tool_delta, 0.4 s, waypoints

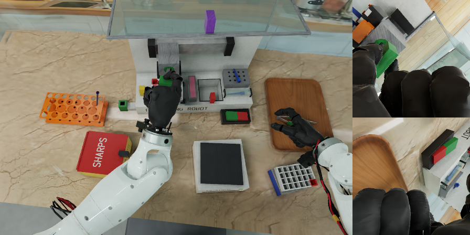R 330 703 285, -88 38 28, -44 -47 -77, 69, tips -53 -97 187, -34 -191 208, -24 -119 108, -11 -113 98, 0 -120 88. L -16 557 362, -2 44 90, 6 -90 44, 9, tips -32 139 199, -26 152 189, -32 128 106, -16 126 95, -5 130 83. Camera 777, 1 91 41, 100 -1 0

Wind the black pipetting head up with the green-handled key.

R501500500501501499499t500500500i500500500r500500500 L505491482501501499491t500500500i500500500
